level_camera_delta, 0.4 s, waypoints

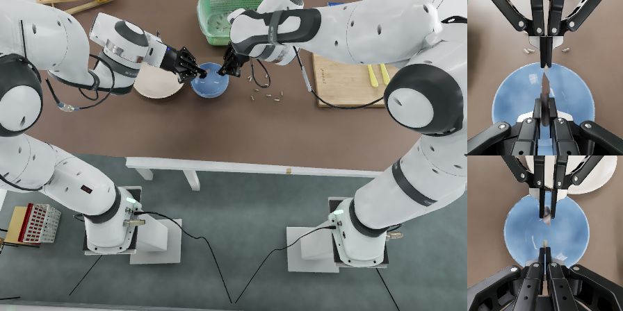R -37 829 625, -53 85 -2, -8 -3 100, 4. L -106 835 622, 76 65 3, 4 0 -100, 11. Camera 923, 0 93 37, 100 0 0

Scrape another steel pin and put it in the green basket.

R480492499496505506496 L500500500500500500489
